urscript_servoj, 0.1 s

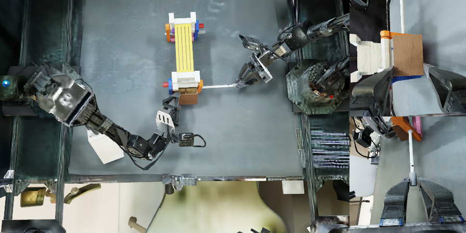R joints -44 3 70 95 60 -109, 6 -189 54, -48 75 -46, 72 3 -70, 13. L joints -34 36 12 74 78 -60, -53 22 59, 81 -48 -33, -38 -2 -92, 57. Camera -291 28 1039, 18 1 -98, -1 -100 -1
servoj([-0.7658, 0.0478, 1.2157, 1.6653, 1.0474, -1.9074]) # right
rq_move(203) # right
servoj([-0.6020, 0.6336, 0.2149, 1.2876, 1.3603, -1.0552]) # left
rq_move(24) # left

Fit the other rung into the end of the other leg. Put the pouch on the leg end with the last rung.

rq_move(255) # right
servoj([-0.6014, 0.6403, 0.1857, 1.2726, 1.3762, -1.0362]) # left
rq_move(190) # left
